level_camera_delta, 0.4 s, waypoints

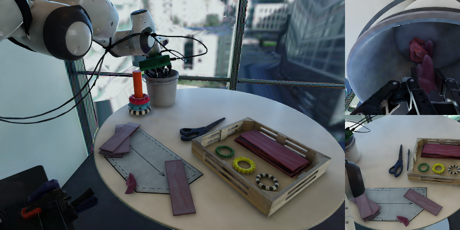R -54 356 1019, 22 93 31, -98 22 2, 28. Camera 463, 0 47 88, 100 1 0

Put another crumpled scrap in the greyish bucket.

R515518504501498498472
